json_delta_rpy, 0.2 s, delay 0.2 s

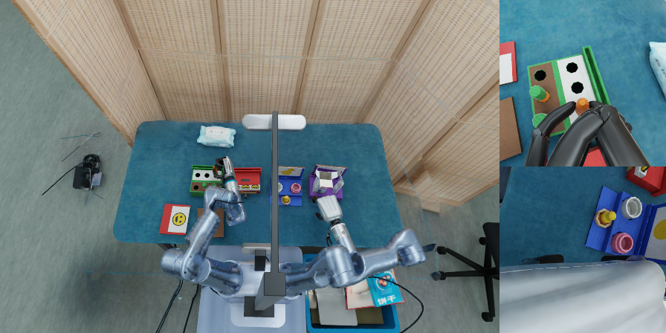R 303 -246 171, 24 44 -87, 89 27 38, 42, tips -10 93 120, -25 126 143, -25 80 84, -39 82 69, -57 80 62. L 497 216 136, 17 61 -77, 96 -27 0, 15, tips 24 95 110, 55 108 136, 46 80 85, 53 84 62, 67 80 48. Camera -134 30 1366, 47 1 -88, 3 -100 0

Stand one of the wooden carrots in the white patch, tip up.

{"right": {"grip": 0.39}, "left": {"position": {"x": -1.7, "y": -0.8, "z": -6.1}, "grip": 0.05}}
